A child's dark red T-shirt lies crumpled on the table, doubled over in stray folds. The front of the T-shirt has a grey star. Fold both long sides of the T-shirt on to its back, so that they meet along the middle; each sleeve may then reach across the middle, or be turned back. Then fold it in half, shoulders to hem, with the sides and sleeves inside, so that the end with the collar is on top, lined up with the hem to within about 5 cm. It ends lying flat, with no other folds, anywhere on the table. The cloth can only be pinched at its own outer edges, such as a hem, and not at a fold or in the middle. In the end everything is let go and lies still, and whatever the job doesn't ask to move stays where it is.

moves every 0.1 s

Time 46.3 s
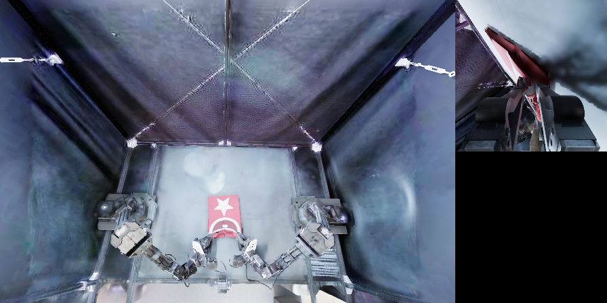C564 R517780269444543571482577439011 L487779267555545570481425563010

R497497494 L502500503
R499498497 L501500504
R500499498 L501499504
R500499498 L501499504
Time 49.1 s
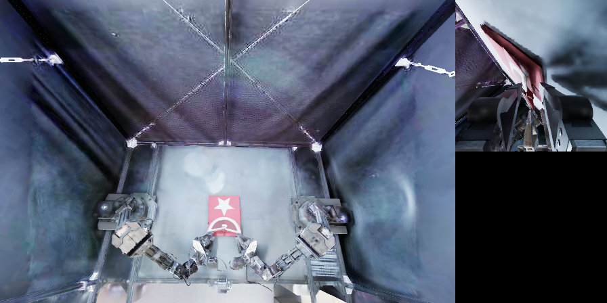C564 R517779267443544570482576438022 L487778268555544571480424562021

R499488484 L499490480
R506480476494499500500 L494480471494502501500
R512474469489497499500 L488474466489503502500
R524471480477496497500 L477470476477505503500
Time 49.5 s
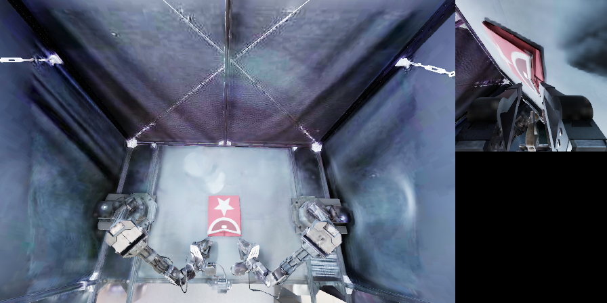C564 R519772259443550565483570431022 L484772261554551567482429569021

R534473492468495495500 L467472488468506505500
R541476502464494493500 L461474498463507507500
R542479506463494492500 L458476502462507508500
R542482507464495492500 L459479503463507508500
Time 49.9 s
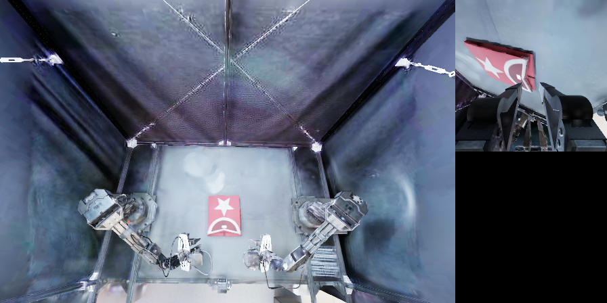C564 R532762257444576532494534406022 L471762259554578533493465594021

R541482506465496493500 L461480502464506507500
R533488505472497494500 L468486501472505506500
R525493503479498495500 L476490500479503505500
R514501502489499496500 L486498498488502503500
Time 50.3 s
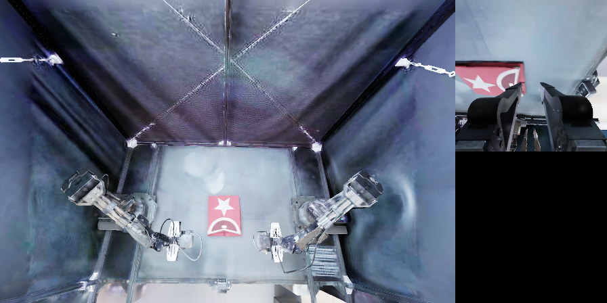C564 R543755258447585503499503400022 L460755260550587503499497600021

R507506501495500497500 L494503498495501502500
R503509500 L499506497
R501508501 L500505498
R501508501 L500505498
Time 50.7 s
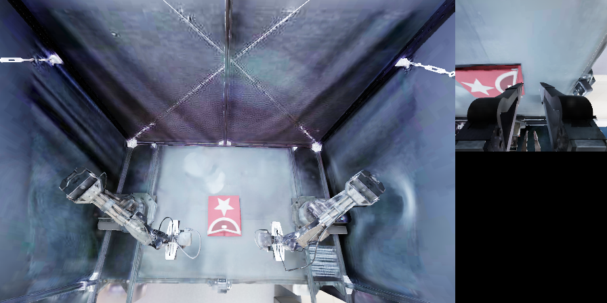C564 R544754258448585500499499400022 L459754260549587501499500600021

R501509501 L500506498
R500507501 L500505498
R500505500 L500504499
R500503501
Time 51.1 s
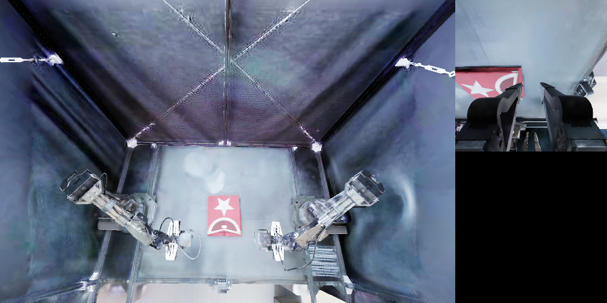C564 R544756258449586500499500400022 L459755260549587500500500600021

hold
hold
hold
hold
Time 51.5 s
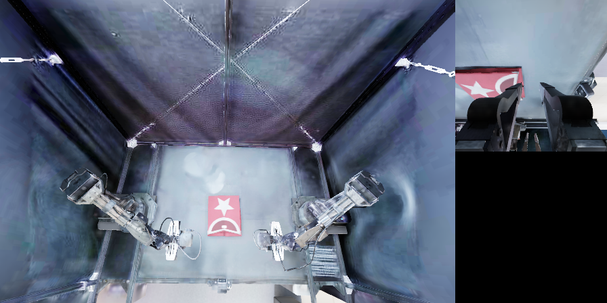C564 R544756259449586500499500400022 L459756260549587500500499600021

hold
hold
hold
hold
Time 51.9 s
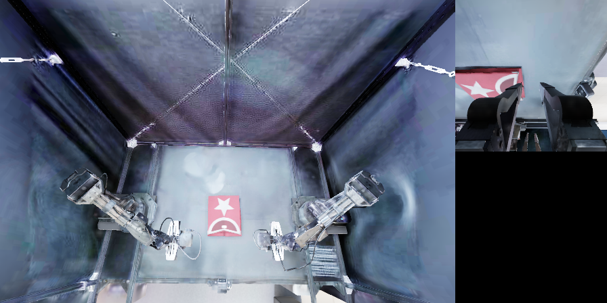C564 R544756259449586500499500400022 L459756260549587500500499600021

hold
hold
hold
hold
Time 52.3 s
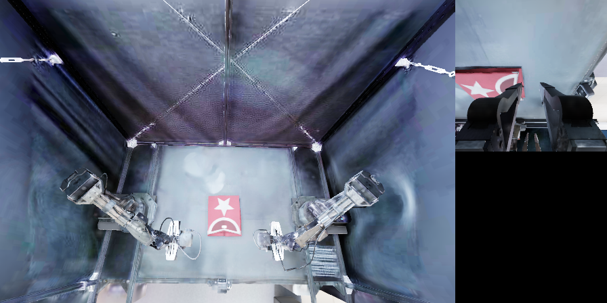C564 R544756259449586501499500400022 L459756260549587500500499600021

done
